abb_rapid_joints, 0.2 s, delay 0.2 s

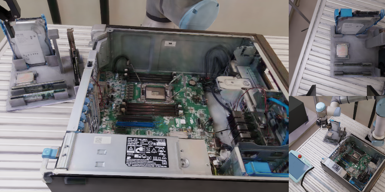R joints 27 -83 103 -111 -93 -78, 332 -412 200, -6 -2 -100, -23 97 0, 88. Camera 759 -129 472, -69 9 -72, 6 100 7
MoveAbsJ [26.8,-82.9,103.0,-110.6,-93.0,-78.0], vmax, fine, tool0;
g_MoveTo 88.2;

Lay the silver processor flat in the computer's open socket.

MoveAbsJ [18.9,-76.6,119.6,-133.7,-93.2,-85.9], vmax, fine, tool0;
